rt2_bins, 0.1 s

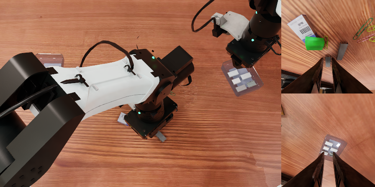R 360 -223 71, -1 0 -100, 69 -72 -1, 23. L 205 -21 16, -15 -13 -98, 70 -72 -1, 24. Camera 12 15 701, 38 0 -92, 2 -100 1

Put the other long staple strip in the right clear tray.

0 128 128 128 128 128 128 191 128 128 128 128 128 128 243
